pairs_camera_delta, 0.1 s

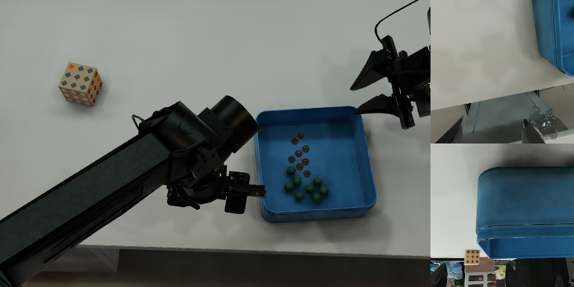R 248 -78 884, -65 35 68, 5 91 -42, 45. L -1 91 788, 15 40 90, 97 10 -21, 45. Camera 872, -2 -40 -91

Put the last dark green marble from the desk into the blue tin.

R: position x=+14 y=+5 z=-18 rotation rx=+0.3 ry=+0.0 rz=+0.0 grip=+1 | L: position x=+0 y=+0 z=+0
